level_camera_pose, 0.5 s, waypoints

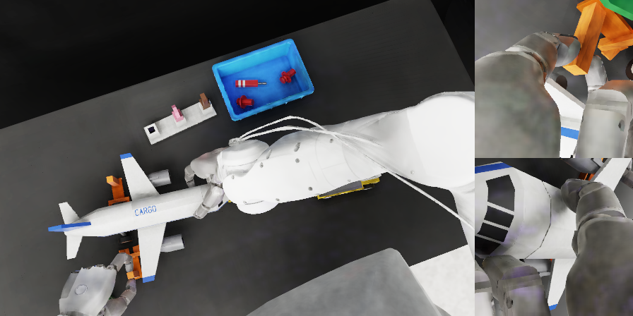R -77 907 100, -22 81 -54, 20 -50 -84, 54, tips -49 -67 199, -46 -134 198, -19 -80 96, 0 -82 92, 20 -87 81. L -215 951 -47, 37 92 13, -33 0 95, 10, tips -38 91 190, -38 108 193, -17 78 100, 1 80 93, 21 83 84. Camera 998, 0 98 20, 100 0 0
R481727275478581446520450416054t500500500i500500500m500500500r500500500l500500500 L446738238537592513467500595010t500500500i500500500m500500500r500500500l500500500

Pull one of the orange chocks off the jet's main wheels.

R481727275478581446520450416048 L446735237537592513467500595004t500499501
